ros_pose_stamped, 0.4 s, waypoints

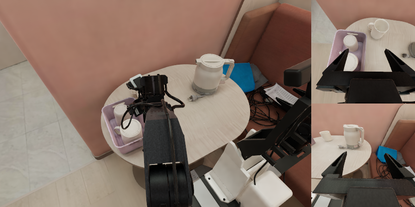R 125 -318 180, 100 2 -7, 2 -100 1, 101. L 370 228 193, 79 -1 -61, 7 -99 11, 101. Camera -39 373 682, 58 -29 -76, -46 -89 -1
right_pose: {position: {x: 0.1247, y: -0.3185, z: 0.1802}, orientation: {x: -0.732, y: -0.011, z: -0.681, w: 0.004}}
right_gripper: {position: 0.1010}
left_pose: {position: {x: 0.3696, y: 0.2276, z: 0.1934}, orientation: {x: 0.896, y: 0.054, z: 0.440, w: 0.035}}
left_gripper: {position: 0.1010}

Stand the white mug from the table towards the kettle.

left_pose: {position: {x: 0.4991, y: 0.1297, z: 0.1249}, orientation: {x: 0.923, y: 0.043, z: 0.382, w: -0.016}}
